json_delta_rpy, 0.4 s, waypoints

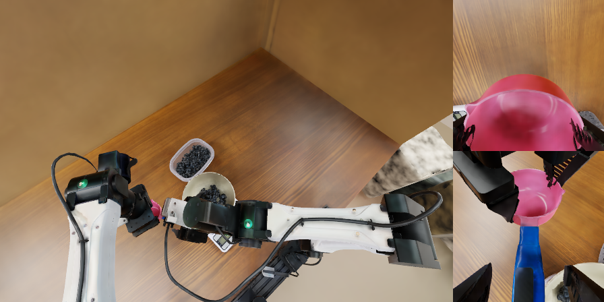R 286 16 172, 57 49 -65, 66 -75 1, 55. L 356 74 151, -6 -4 -100, 99 -15 -5, 72. Camera 144 -32 766, 33 -28 -90, -64 -77 0

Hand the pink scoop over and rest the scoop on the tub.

{"right": {"position": {"x": -1.4, "y": -0.3, "z": -17.1}, "rotation": {"roll": -0.8, "pitch": 1.4, "yaw": -0.5}, "grip": 0.58}, "left": {"position": {"x": -0.2, "y": 0.1, "z": -0.2}, "rotation": {"roll": 0.0, "pitch": -0.1, "yaw": 0.0}, "grip": 0.32}}
